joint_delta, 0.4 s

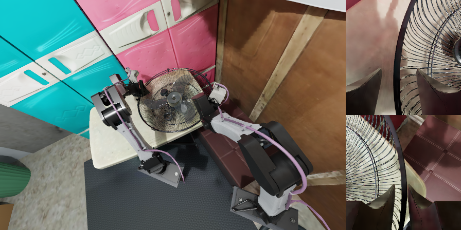R joints 48 112 67 1 34 45, 377 80 66, 82 7 -57, -8 -97 -24, 18. L joints 47 123 84 -16 43 30, 406 515 52, 78 -16 -60, -4 -98 20, 50. Camera -7 -12 730, 37 35 -86, 35 -91 -22

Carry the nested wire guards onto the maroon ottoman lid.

R487488489488514468482 L502489491505508500501
